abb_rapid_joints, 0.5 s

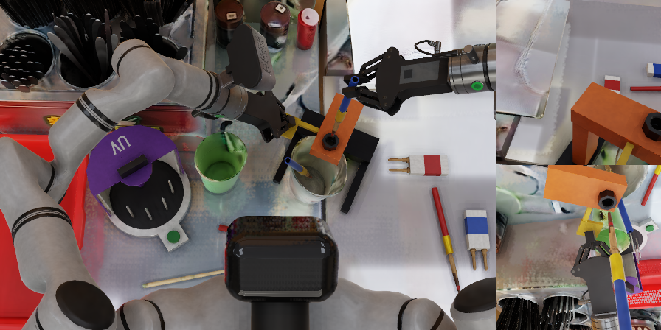R joints 37 37 -107 -90 -29 -67 -65, 331 -107 411, 14 82 -55, -99 17 0, 11. L joints -53 -93 107 84 99 73 -150, 367 -33 200, 9 -63 -77, -99 -14 0, 0. Camera -62 38 1220, 33 0 -95, -1 -100 0
T_ROB_R: MoveAbsJ [36.9,37.1,-107.2,-90.1,-28.6,-67.1,-65.3], vmax, fine, tool0;
T_ROB_R: g_MoveTo 11.2;
T_ROB_L: MoveAbsJ [-53.3,-93.3,106.6,83.7,98.7,73.0,-150.2], vmax, fine, tool0;
T_ROB_L: g_MoveTo 0.0;

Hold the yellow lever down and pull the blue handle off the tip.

T_ROB_R: MoveAbsJ [38.5,38.9,-109.0,-89.0,-30.4,-67.7,-66.1], vmax, fine, tool0;
T_ROB_R: g_MoveTo 0.0;
